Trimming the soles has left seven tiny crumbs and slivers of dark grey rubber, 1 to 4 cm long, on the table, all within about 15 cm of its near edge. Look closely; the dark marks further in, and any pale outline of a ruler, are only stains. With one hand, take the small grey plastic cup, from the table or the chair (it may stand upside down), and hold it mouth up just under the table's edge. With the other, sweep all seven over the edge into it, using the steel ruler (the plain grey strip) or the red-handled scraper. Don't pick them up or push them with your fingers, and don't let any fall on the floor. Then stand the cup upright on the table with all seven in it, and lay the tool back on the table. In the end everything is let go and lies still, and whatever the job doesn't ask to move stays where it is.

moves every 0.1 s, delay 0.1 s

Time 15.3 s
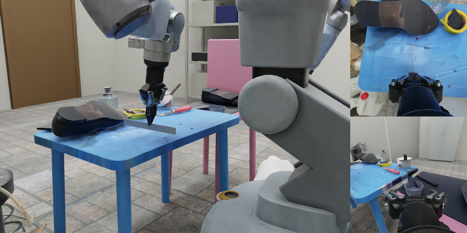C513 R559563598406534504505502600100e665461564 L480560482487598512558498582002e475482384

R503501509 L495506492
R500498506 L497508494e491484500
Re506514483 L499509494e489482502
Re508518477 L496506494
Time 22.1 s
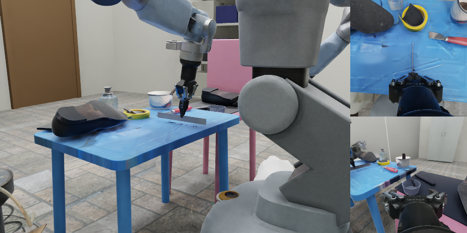C513 R558564600405532506506500600100e668477547 L506562519487599510559500580003e460463444

R475513502501500508500e482545486 L493500500500510501500
R473515503500500508500e477550483 L491500500500513501500
R474512506500502505500 L490500500500514500500
R477509506500501502500 L489500500500514500500
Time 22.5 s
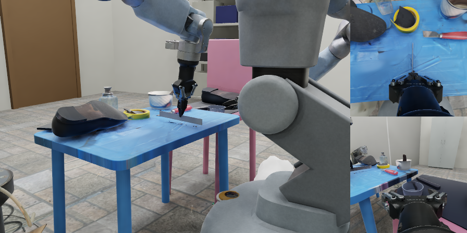C513 R547569601403522506506500600100e662491543 L504561519489599512573500568003e459460442

R480506503 L488501500500515501500
R482506502e487520491 L488501500500515501500
R491504501500501500483e491517487 L488501499500514501500
R498500503500501501483 L488501499500514501500
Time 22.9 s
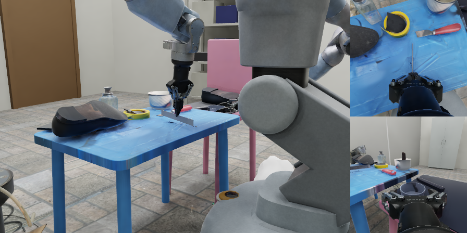C513 R540571601403522506506500600097e657497542 L500561520491598515587500550003e457456439

R501500502500500500474 L488501499499515500500
R501501502500500500482 L488501500499515500500
R501500502500501500489e498506492 L487500500500514501500
R501500501500501500491e498507491 L488501499500514501500
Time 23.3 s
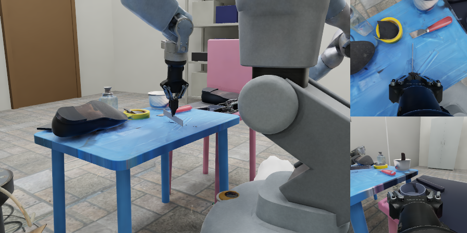C513 R541571602403522506506500600079e656499541 L497561520495599516596500529003e457451437

R500500500500500500491 L488501499500515500500e498474502
R500500500500500500491 L488501499500515500500e499470506
R500488500 L485500499499515502500
R500476500 L489501500499515501500
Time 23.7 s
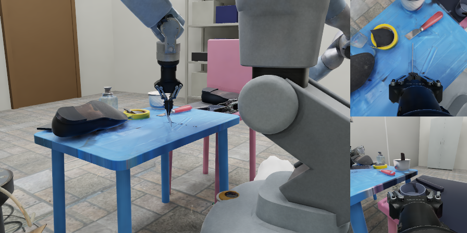C513 R541570602403522507507501600079e658499539 L493561520499599517600500506003e456443437

R500466497e514489488 L490501501500514501500e503470513
R501463493e516487486 L489500500500514502500e504469515
R501472492 L491500499499510502500
R505486482 L492501500499508501500
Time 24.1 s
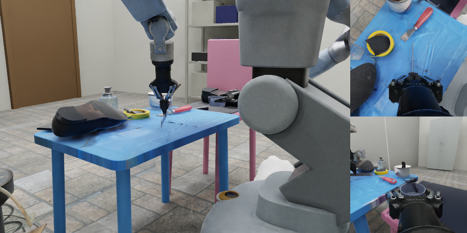C513 R541558600403521507507501600079e663494535 L490561520502598517599500488003e457434441

R509494471501499500490 L493501501500511500500e505479513
R511498470 L492501500500510500500e507474517
R510497471 L489500499499510502500
R511498469 L491501500499510502500
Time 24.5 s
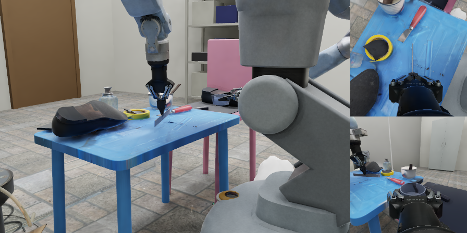C513 R545556589402521506506500600079e668490528 L488561521505598517596500473003e459427445

R511500467500499500490 L493502501500510501500e508482516
R511499468 L493502501500510500500e510479519
R511499467e506496469 L490503499499511502500
R511500467e504497467 L490503500500510502500
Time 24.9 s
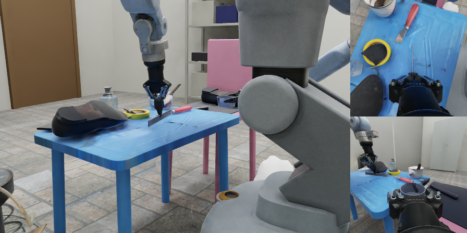C513 R549557575402522505505500600079e671486519 L485562521507599516591500459003e462422450

R510498469500499500490 L494504500500509500500
R511498469 L494505500500509500500
R511500469 L494505500500509501500
R511501467e500495466 L495504500500507501500
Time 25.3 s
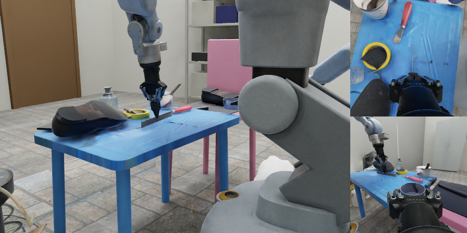C513 R553557562402521504504500600079e673483508 L484563521509598515585500447003e463420452

R511500467e499494464 L496503500500505500500
R511499470500499500490 L497503500499504500500
R510500469 L497503500499503501514
R510502466 L499503501
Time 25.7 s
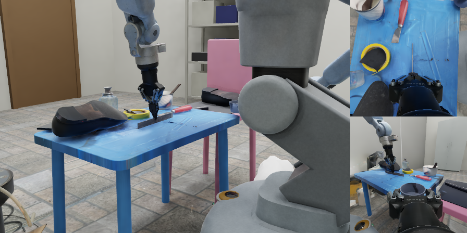C513 R557557548402521502502500600079e673480497 L482564521510599514582500443006e463420453

R509502469 L500503500
R501507471 L500503500500500500495e497506497
R494511470501499500490 L500503500500500500495e497506496
R493510475e498502495 L500501499500500500495
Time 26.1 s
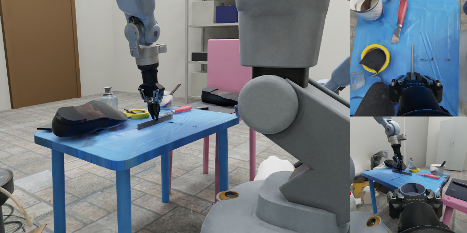C513 R557559535402521501501500600079e673478490 L483565521510599514582500442010e463421453

R490513480e498505501 L499500499500500500495
R486518477500498499490 L499500499500500500495
R483518477
R483519479 L501500498
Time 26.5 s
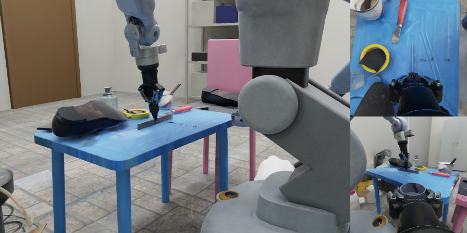C513 R551565526402521500500500600079e671481489 L483565521510599514582500442002e463422453

R482520477e493514504 L503500497
R483519479500499500490e496513510 L504500497
R483518476 L506500496
R482520477 L509500494
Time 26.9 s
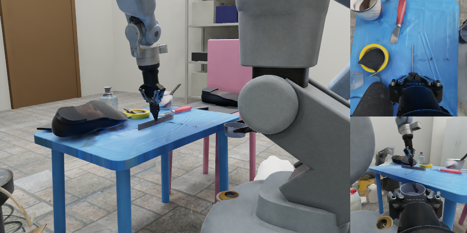C513 R544572517402521499499500600079e667487489 L484565520509599514582501442002e463422452

R482518478e489515498 L510500493
R480516481500499500490e490517504 L512500492
R477515479500498501490 L514500491
R473510485500500503490 L516500490
